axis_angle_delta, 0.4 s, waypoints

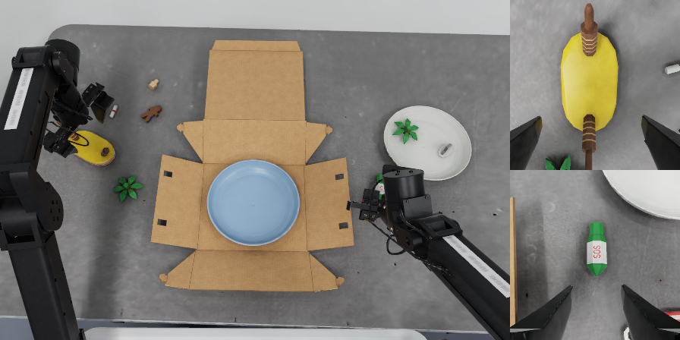R 319 -272 57, 56 -9 -82, -17 -99 0, 40. L 469 357 76, 5 7 -100, 87 -49 2, 83. Camera -1 -2 848, 45 0 -89, 0 -100 0

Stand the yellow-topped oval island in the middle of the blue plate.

right position: 0.0 0.0 0.0; rotation: -0.19 -0.22 0.96 0.1; gripper: 4.0
left position: 0.4 1.5 -6.0; rotation: 0.39 0.76 -0.52 0.9; gripper: 8.4
